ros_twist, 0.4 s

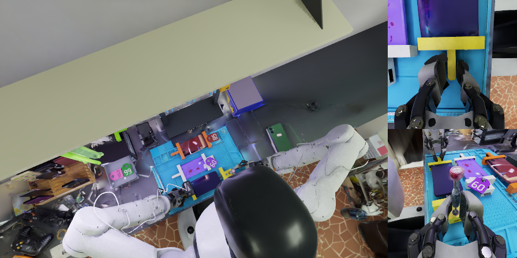R 200 -127 75, 26 96 -13, 97 -26 1, 12. L 200 136 20, 0 -57 -82, -100 0 0, 13. Camera 190 89 1228, 24 -11 -96, -41 -91 0

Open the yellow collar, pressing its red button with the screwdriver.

right_twist: {linear: {x: 0.000, y: 0.000, z: 0.000}, angular: {x: 0.00, y: 0.00, z: 0.00}}
right_gripper: {position: 0.000}
left_twist: {linear: {x: 0.001, y: 0.018, z: 0.000}, angular: {x: 0.00, y: 0.00, z: 0.00}}
left_gripper: {position: 0.000}
